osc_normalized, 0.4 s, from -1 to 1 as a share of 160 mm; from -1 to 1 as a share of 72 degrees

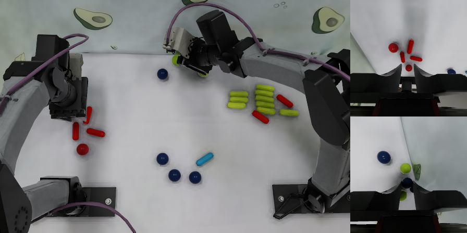R 395 -1 37, 39 57 -73, 92 -28 28, 33. L 213 304 78, 19 0 -98, 1 -100 0, 36. Camera -52 54 819, 33 -1 -94, -1 -100 0

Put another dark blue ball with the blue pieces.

[-0.391, 0.023, 0.191, 0.012, 0.050, 0.003, 1.00, 0.306, -0.476, 0.041, -0.018, -0.202, -0.148, -0.09]
